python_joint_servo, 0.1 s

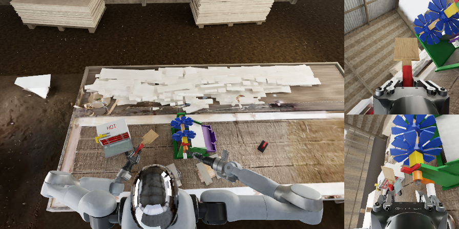R joints -56 -10 -24 128 129 -7 -19, 349 -173 256, 52 74 -43, 2 -51 -86, 47. L joints 21 -30 88 -103 -12 -16 -65, 451 145 150, 89 -46 0, -36 -70 -62, 22. Camera -109 -34 1412, 54 -3 -84, -4 -100 2
right.servo_j([-0.981, -0.167, -0.422, 2.226, 2.255, -0.123, -0.323])
right.gripper.move(0.047)
left.servo_j([0.366, -0.529, 1.537, -1.796, -0.213, -0.274, -1.134])
left.gripper.move(0.022)

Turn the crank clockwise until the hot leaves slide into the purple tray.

right.servo_j([-1.083, -0.151, -0.425, 2.142, 2.182, -0.084, -0.431])
right.gripper.move(0.048)
left.gripper.move(0.000)
